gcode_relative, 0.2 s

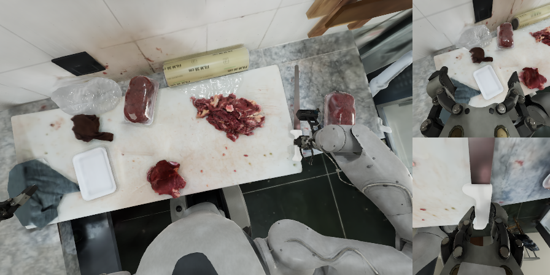R 243 -480 63, 0 0 -100, -24 -97 0, 31. L 359 444 312, 78 -30 -55, -37 -93 -2, 121. Camera 311 -92 782, 7 -2 -100, -25 -97 0

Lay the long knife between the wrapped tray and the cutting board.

T1 G91 G1 X5.6 Y-25.4 Z-2.3 A0.0 B-0.2 C3.9 S0.0
